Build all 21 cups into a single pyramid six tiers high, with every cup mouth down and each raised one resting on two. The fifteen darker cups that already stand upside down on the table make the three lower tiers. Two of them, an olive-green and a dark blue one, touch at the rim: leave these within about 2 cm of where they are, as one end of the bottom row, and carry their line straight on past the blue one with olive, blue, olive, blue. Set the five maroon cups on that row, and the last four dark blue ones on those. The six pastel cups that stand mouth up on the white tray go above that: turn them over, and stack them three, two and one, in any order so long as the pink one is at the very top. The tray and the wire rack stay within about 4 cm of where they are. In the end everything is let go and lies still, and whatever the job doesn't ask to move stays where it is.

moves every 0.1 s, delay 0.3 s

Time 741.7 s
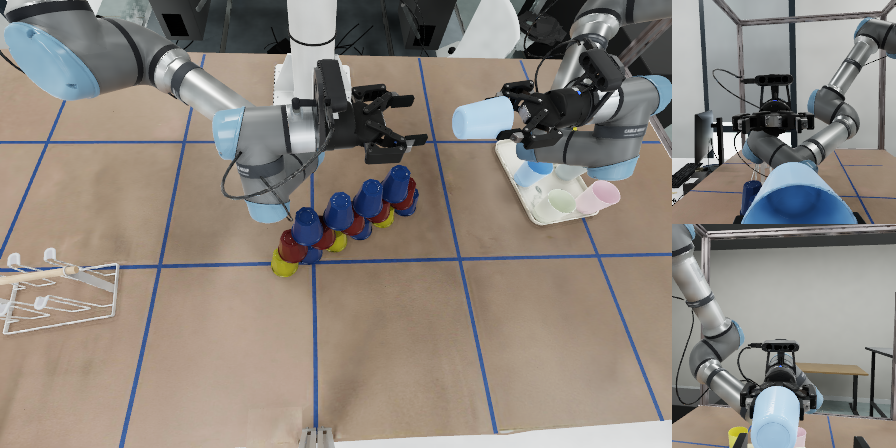C566 R542598343599500515515500401082 L574608354401507485485501599077

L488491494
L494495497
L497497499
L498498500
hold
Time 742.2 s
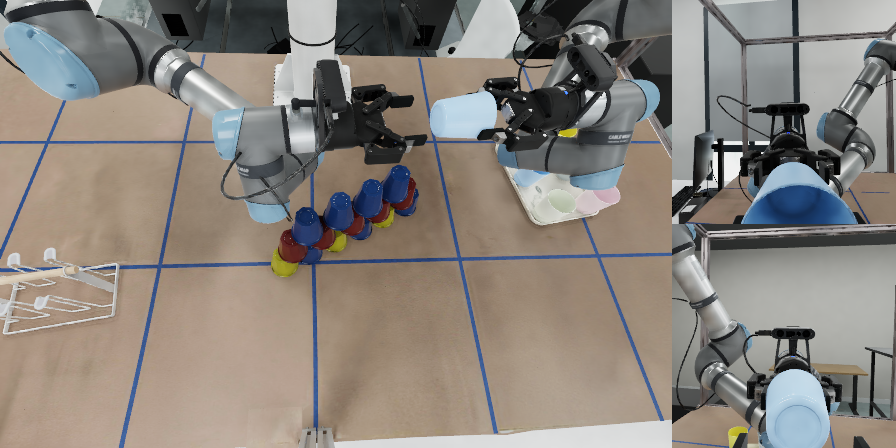C566 R542598343599500515515500401082 L561598346401500485485500599077

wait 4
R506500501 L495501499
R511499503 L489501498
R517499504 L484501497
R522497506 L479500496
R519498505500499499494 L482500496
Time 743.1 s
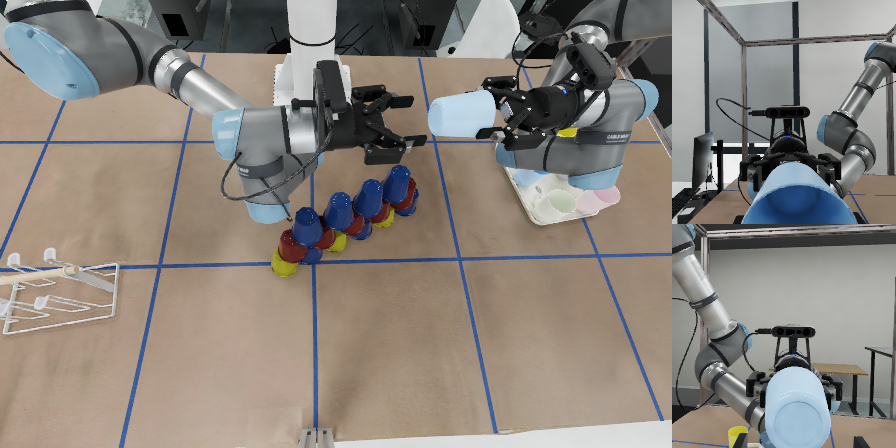C566 R542598343599501515515500401082 L560598346401500485485500599077

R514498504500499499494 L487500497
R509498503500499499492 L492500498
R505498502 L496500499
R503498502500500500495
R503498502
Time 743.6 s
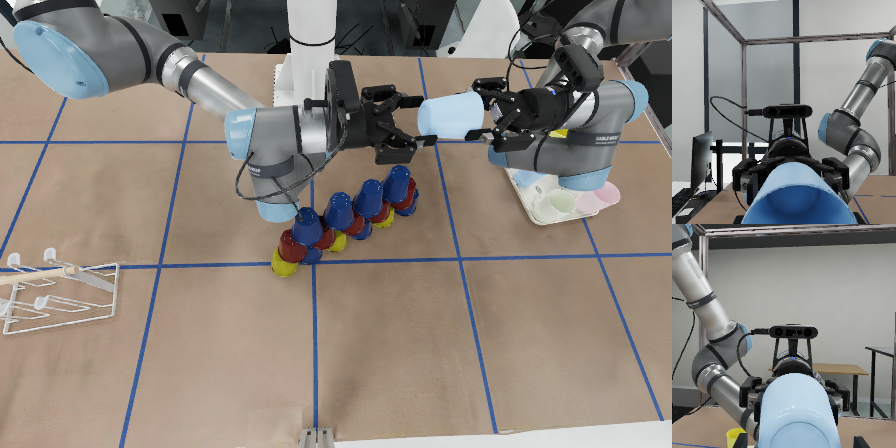C566 R547598344599500515515501401081 L555598346401500485485500599077

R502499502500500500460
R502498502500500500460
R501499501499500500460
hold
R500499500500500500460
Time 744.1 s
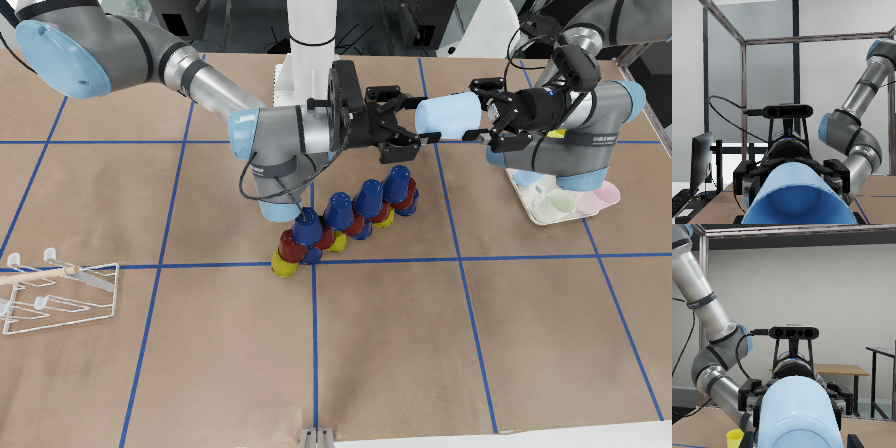C566 R548598344599500515515501401074 L554598345401500485485500599077

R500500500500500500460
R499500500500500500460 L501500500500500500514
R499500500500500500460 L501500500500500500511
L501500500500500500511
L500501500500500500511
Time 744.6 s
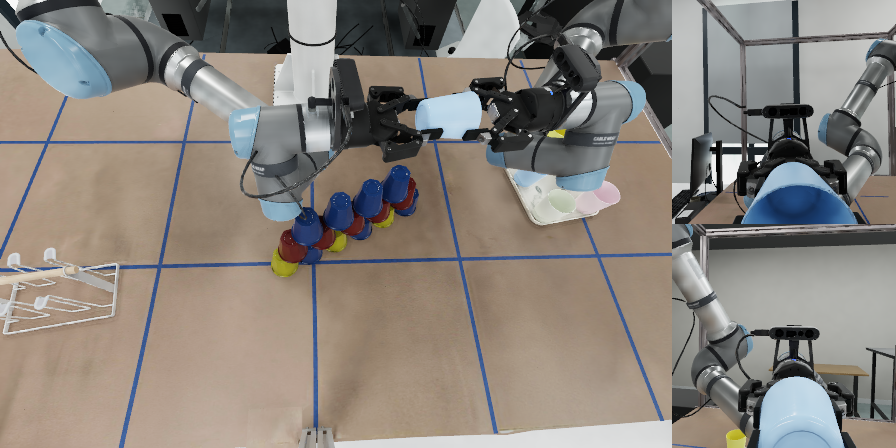C566 R548598344599500515515500401063 L554598345401500485485500599077

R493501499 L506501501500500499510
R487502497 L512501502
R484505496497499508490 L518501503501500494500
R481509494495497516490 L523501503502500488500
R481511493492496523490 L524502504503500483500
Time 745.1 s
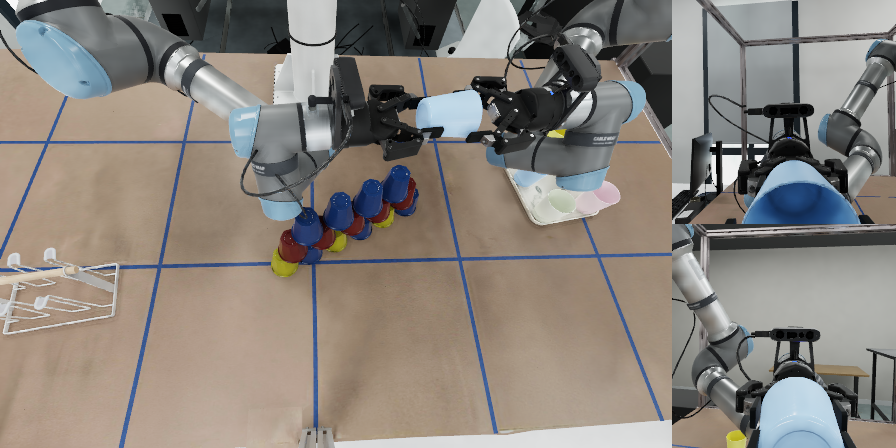C566 R548597345599500515515500401063 L554598346401500485485500599087

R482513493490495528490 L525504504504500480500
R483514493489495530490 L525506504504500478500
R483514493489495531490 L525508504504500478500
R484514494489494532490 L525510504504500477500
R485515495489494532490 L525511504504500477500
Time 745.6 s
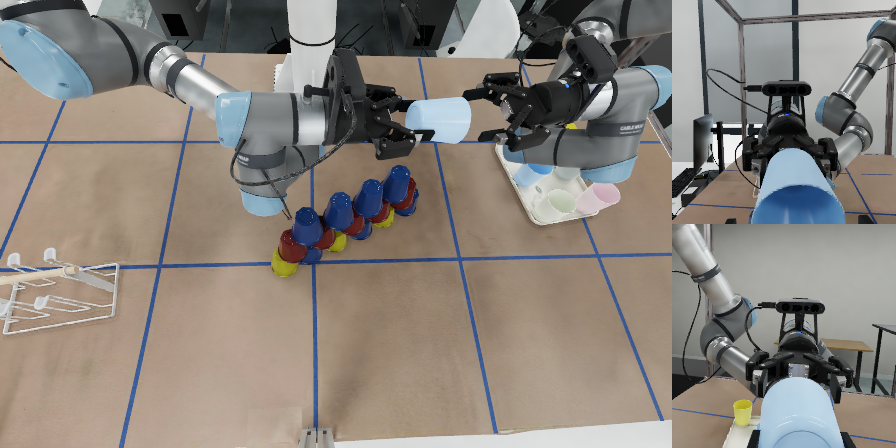C566 R544600344597517518518497402063 L560599346402512485485500599087

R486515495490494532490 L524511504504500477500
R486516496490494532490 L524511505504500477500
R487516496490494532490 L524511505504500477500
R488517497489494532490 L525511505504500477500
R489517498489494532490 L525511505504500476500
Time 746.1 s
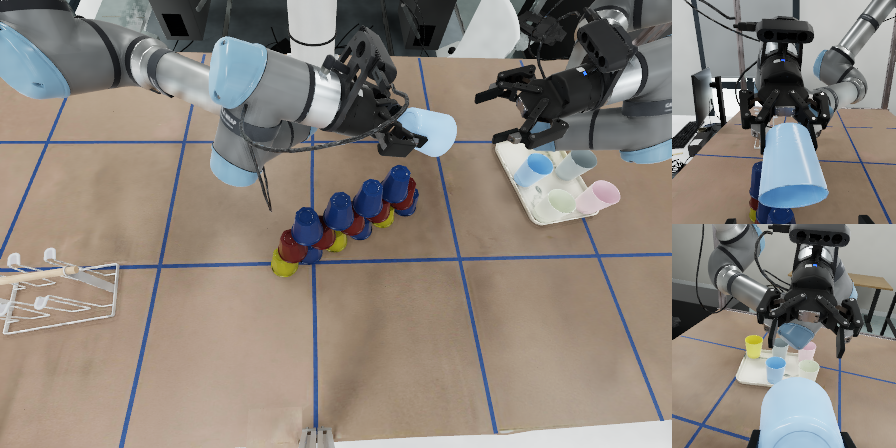C566 R541604342584550519526493404063 L567602347408536486485500599087

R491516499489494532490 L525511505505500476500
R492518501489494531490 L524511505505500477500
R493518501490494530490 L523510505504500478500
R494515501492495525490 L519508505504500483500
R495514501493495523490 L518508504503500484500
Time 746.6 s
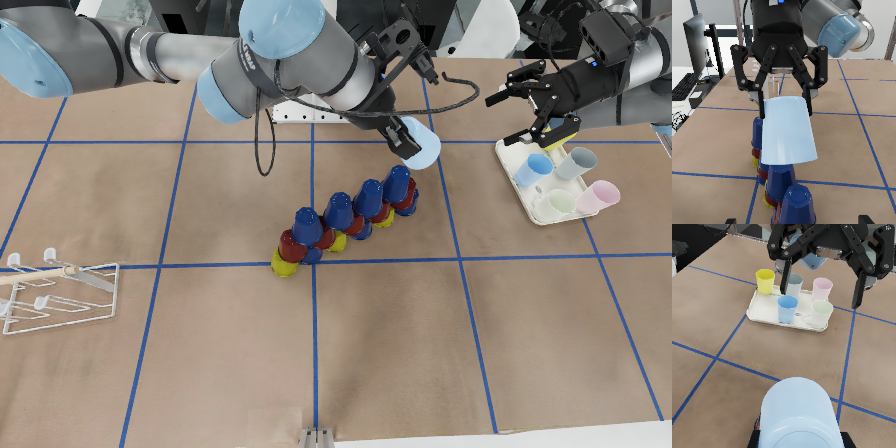C566 R538609341562577516533493406063 L574605348420558488485500599087

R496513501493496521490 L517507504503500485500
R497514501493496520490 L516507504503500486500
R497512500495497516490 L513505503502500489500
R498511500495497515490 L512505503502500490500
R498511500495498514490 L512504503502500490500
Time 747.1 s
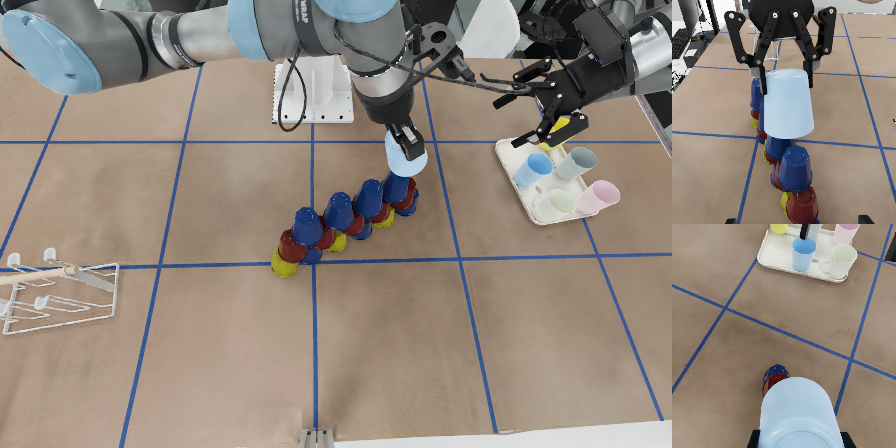C566 R537613342538592511540495409063 L579608349432573490485500599087

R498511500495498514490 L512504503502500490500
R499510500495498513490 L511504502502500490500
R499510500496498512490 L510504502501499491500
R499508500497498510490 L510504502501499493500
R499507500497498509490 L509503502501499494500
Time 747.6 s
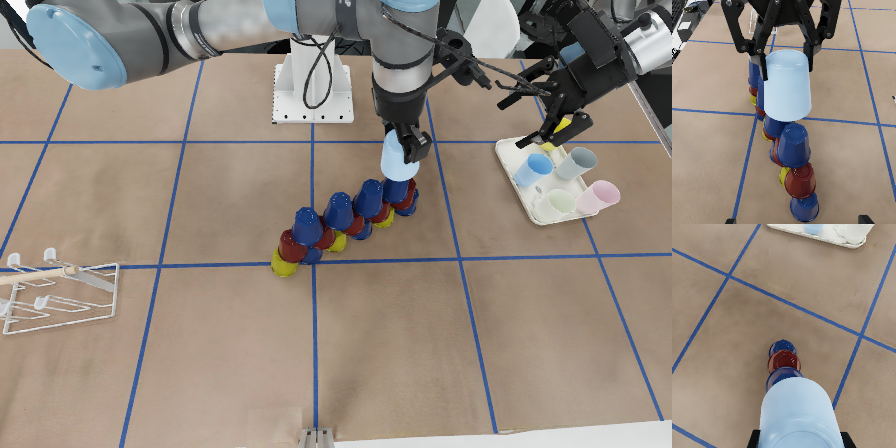C566 R536617342523597507543496410063 L583610350441580491485500599087

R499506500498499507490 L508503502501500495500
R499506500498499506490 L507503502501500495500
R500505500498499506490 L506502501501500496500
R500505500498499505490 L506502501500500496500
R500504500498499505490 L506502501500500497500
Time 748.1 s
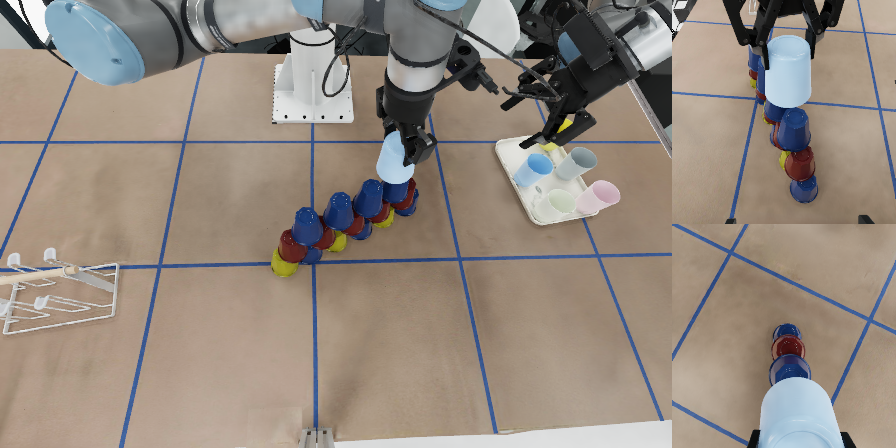C566 R536619342512599504546498411063 L585611350447585492485500599087

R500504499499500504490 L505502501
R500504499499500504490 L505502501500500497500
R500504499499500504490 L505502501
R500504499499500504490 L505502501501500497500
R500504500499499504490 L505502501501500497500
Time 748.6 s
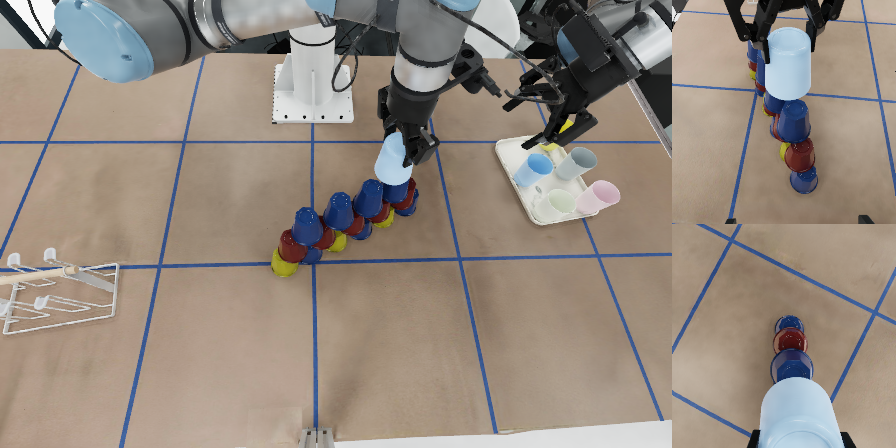C566 R536620342507600502547499412063 L587612350451587492485500599087

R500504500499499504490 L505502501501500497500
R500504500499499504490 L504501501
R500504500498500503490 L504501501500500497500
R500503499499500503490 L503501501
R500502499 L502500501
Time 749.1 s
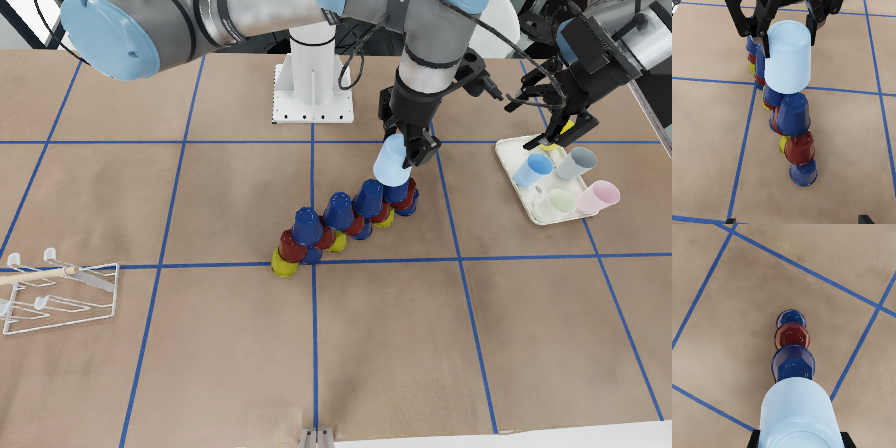C566 R536621342503600501547500412063 L588612351453588493485500599087

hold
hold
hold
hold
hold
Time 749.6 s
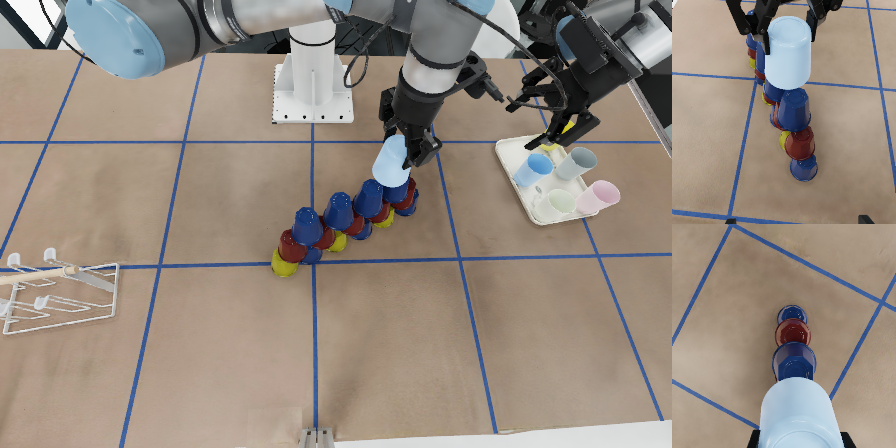C566 R536622342500600500547500412063 L589613351455589493485500599087

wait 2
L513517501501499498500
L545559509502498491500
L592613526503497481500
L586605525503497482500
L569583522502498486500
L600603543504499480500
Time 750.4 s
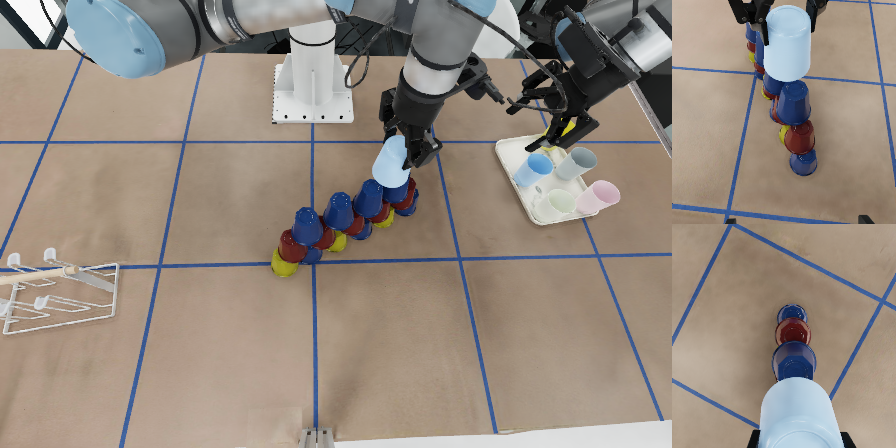C566 R536622342500600501547501412063 L593618352458590493484500599087

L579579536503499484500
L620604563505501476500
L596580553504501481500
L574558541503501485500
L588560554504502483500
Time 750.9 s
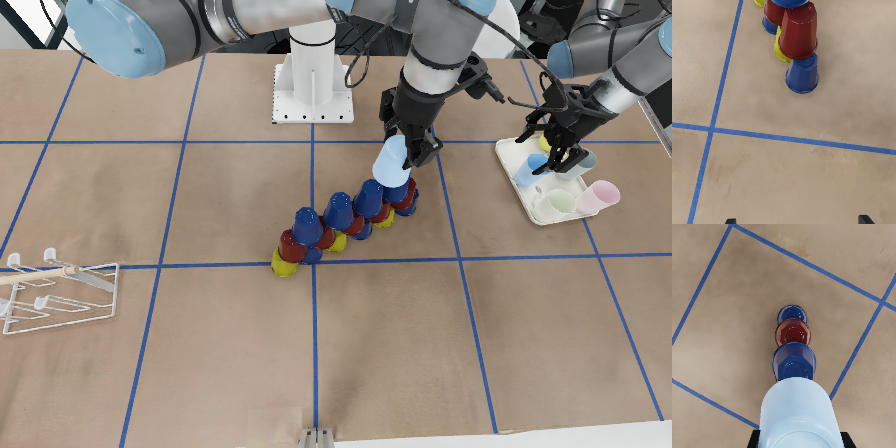C566 R536622342500600501547501412063 L619648360475597495482500598087

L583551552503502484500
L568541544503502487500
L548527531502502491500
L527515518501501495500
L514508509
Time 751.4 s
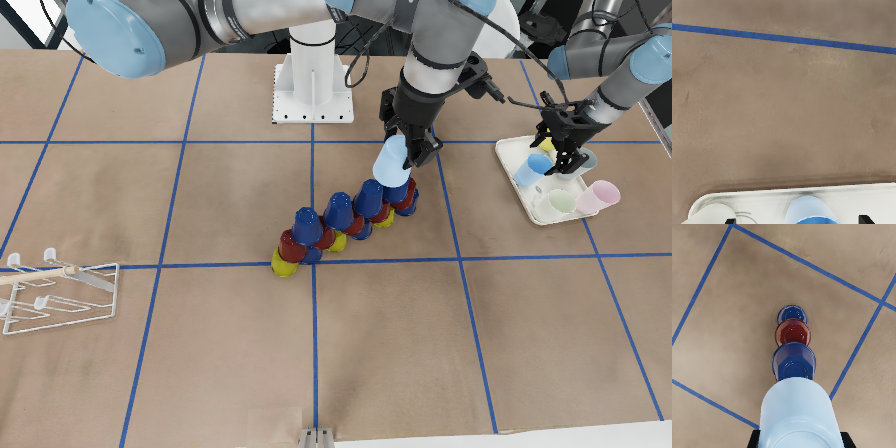C566 R536622342500600501547500412063 L646668375494600499484500599087

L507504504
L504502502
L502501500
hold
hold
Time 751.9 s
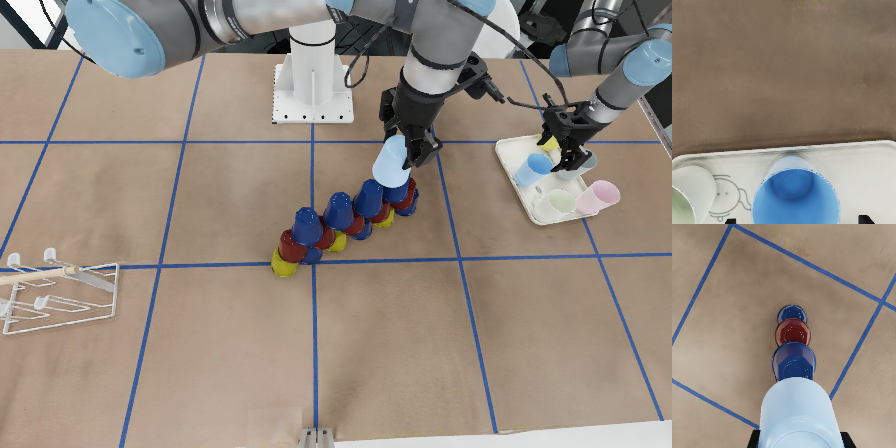C566 R536622342500600501547501412063 L656673381500600500485500599087

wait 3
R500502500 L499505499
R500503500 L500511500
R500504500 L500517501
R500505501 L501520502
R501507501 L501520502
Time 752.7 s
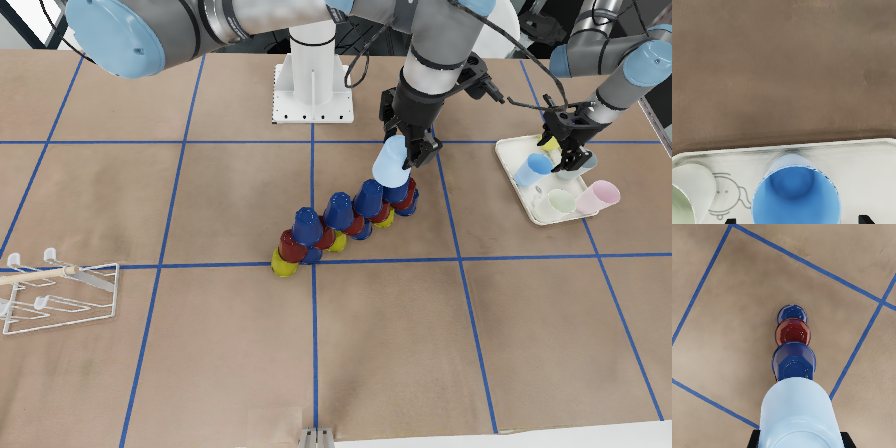C566 R536622342500600501547501412063 L656674381500600500485500599087

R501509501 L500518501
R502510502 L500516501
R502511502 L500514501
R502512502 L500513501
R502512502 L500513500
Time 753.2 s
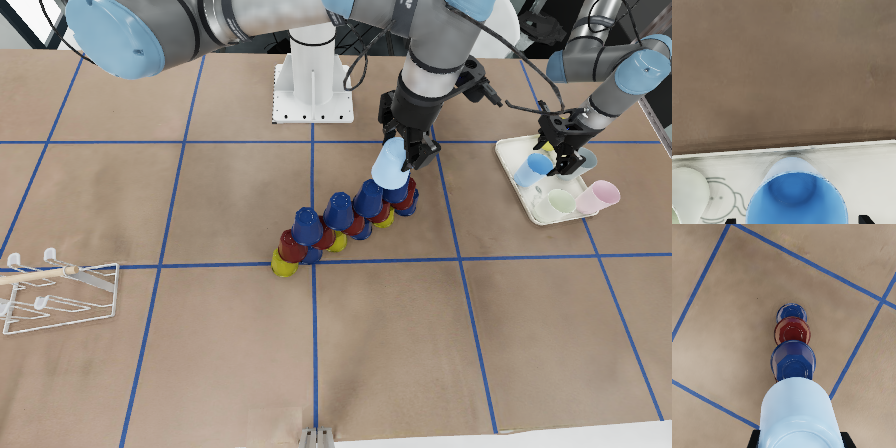C566 R535624342500600500547500412063 L656680381500600500485500599087

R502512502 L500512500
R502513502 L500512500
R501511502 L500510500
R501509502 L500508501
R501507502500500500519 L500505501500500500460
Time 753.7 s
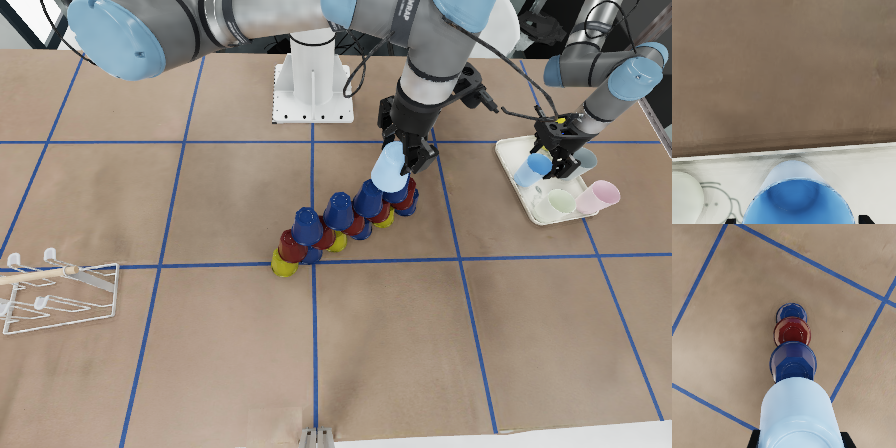C566 R536627342500600500547500412063 L656683381500600500485500599087

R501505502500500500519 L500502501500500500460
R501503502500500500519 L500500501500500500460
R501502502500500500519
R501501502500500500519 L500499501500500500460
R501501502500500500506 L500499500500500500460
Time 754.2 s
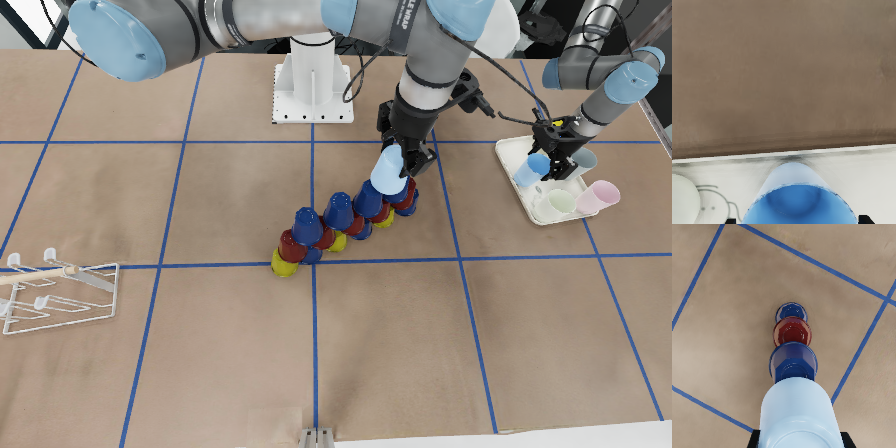C566 R536629342500600500547500412063 L656685381500600500485500599082

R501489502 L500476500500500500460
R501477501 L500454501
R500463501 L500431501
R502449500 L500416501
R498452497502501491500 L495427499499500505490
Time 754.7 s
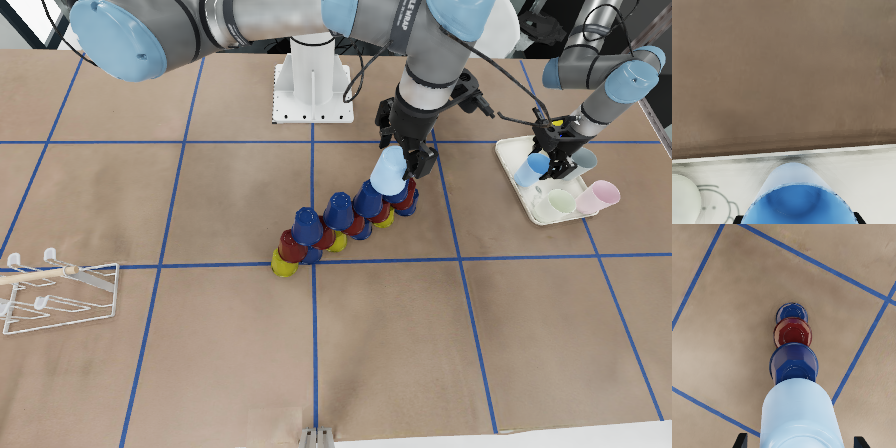C566 R536629342499600500547501412082 L656683381500600500485500599077

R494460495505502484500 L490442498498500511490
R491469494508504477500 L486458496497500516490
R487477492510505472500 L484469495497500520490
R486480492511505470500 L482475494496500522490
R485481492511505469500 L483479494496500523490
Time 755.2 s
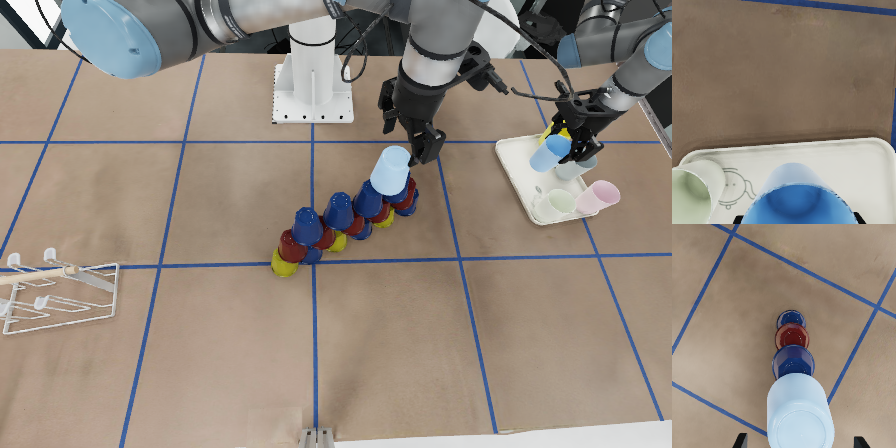C566 R536618342505600502546499411082 L655663381496600499485500599077

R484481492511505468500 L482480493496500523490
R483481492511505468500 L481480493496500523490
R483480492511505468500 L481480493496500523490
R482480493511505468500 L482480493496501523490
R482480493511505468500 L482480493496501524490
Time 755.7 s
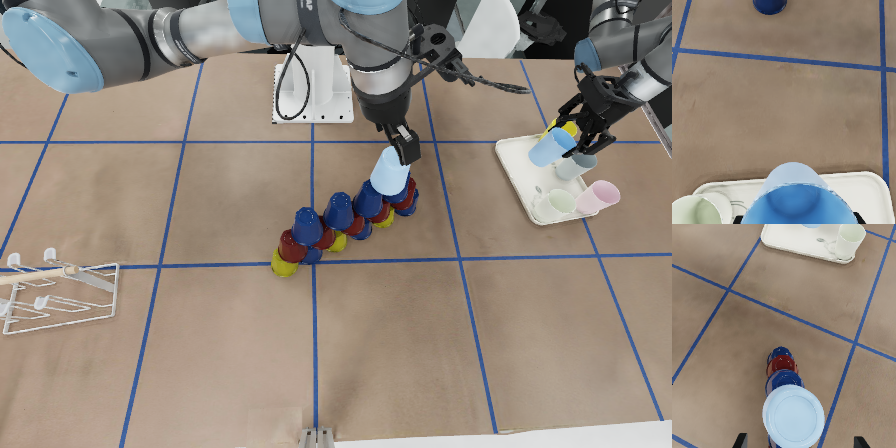C566 R532613340536593511540495409082 L650655379474596496484500599077

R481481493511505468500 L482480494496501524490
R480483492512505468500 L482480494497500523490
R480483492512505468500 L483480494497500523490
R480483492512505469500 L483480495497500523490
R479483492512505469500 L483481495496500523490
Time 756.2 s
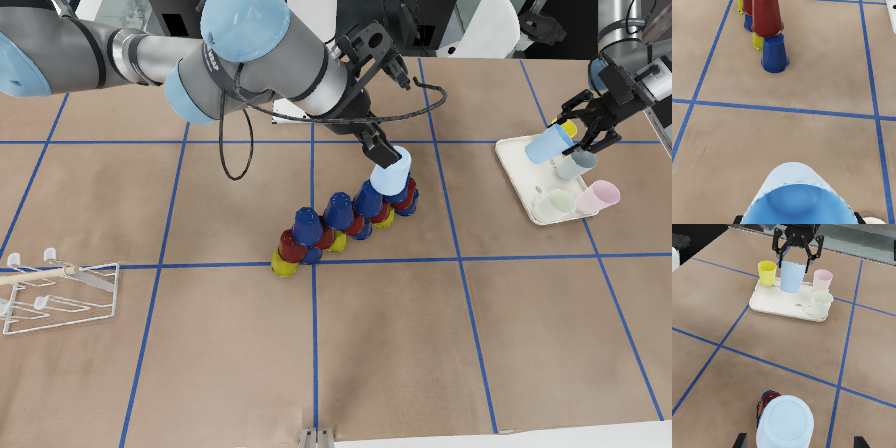C566 R528607338566574517532493406082 L644649377451587492485501599077

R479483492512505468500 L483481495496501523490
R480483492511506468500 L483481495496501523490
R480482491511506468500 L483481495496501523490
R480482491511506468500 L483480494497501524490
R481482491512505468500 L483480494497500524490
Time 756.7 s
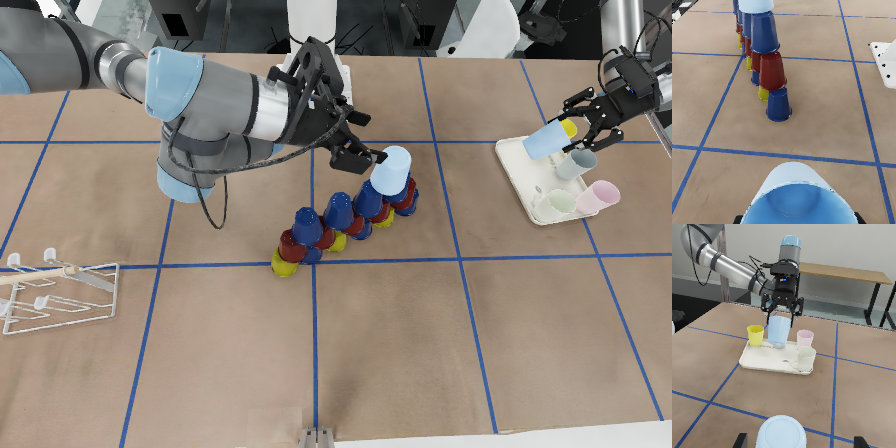C566 R523603336587546519525494403082 L638643375431572489484500599077

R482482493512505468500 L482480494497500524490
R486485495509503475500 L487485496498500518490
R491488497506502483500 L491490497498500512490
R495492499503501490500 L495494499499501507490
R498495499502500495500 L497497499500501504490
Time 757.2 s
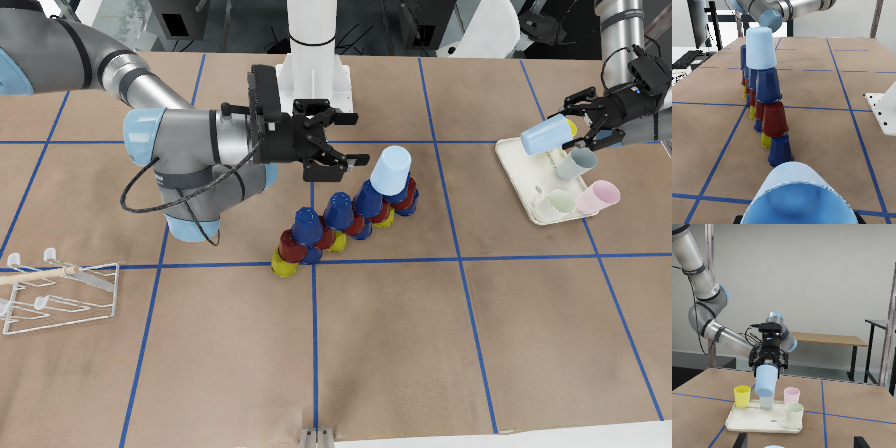C566 R518598333598513516517498401082 L633637373416553487484500599077

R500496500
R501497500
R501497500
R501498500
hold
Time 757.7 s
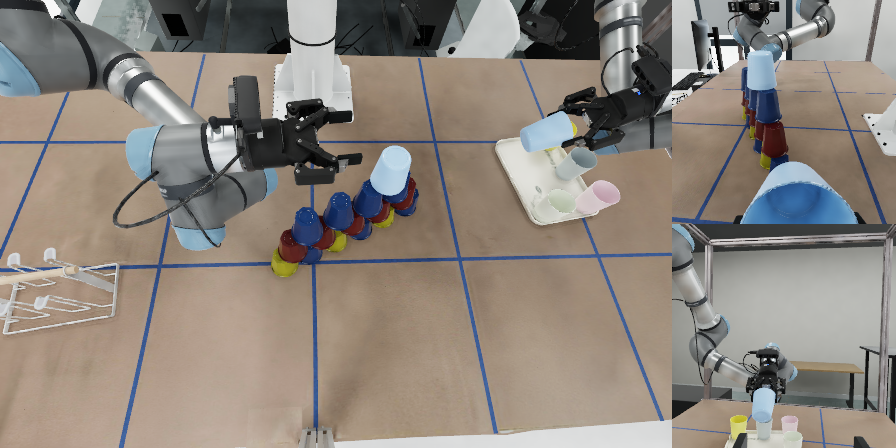C566 R516596332599500515515500401082 L631635372412545487485500599077

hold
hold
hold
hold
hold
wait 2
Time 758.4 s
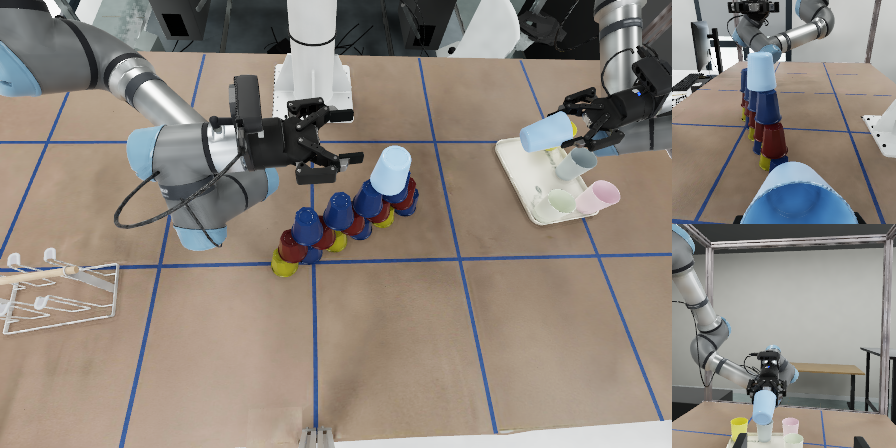C566 R516596332599500516516501401082 L631635372412545487485499599077

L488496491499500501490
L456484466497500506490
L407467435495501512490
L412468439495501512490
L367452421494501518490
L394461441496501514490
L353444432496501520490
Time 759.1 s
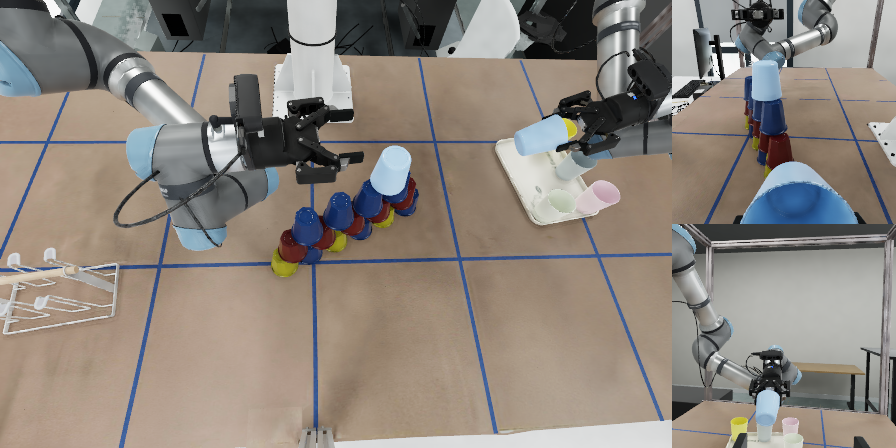C566 R516596332599500516516500401082 L622632365410541486485501599077

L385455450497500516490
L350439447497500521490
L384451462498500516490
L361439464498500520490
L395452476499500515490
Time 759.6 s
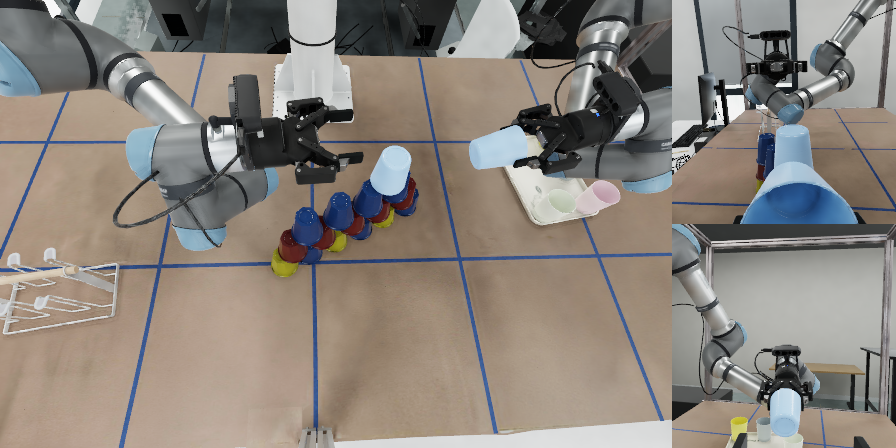C566 R516596332599500516516500401082 L585619346404525486486503599077

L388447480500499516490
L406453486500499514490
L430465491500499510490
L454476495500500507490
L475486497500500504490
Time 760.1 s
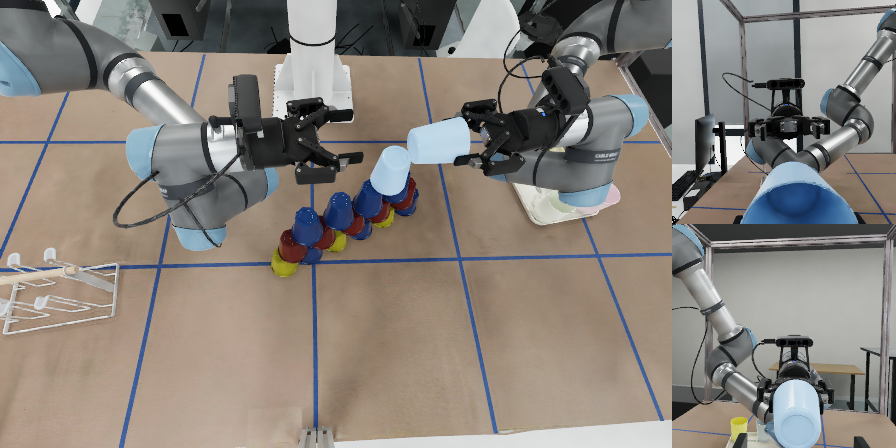C566 R516596332599500516516500401082 L548603337401507485485501599077

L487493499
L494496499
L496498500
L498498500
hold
